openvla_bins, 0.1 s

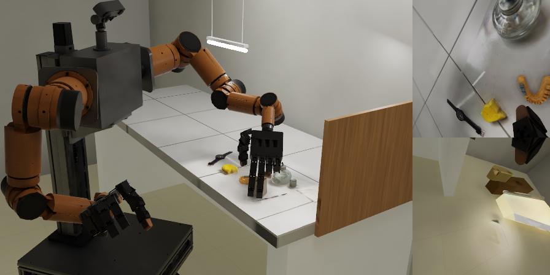R -207 275 1390, 72 69 -3, 35 -32 88, 150, tips -94 -46 167, -184 -207 115, -160 -231 111, -37 -90 42, -19 -109 35. L 185 141 1934, -21 63 75, 49 73 -48, 150, tips -95 48 166, -181 206 116, -157 228 109, -37 91 43, -18 109 36. Camera 854, 0 -94 -34

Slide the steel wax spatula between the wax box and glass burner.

128 128 128 128 128 128 255 128 128 128 128 128 128 128 128 128 128 128 128 128 128 128 128 129 129 128 128 128 253 128 128 128 128 128 128 128 128 128 128 128 128 128 128 128
